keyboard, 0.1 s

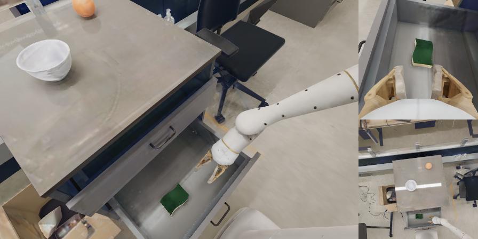R 97 740 220, -57 68 -47, -73 -16 66, 50. Camera 402, 0 84 54, 100 0 0

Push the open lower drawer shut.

> d27 r2 i2 j2 x22
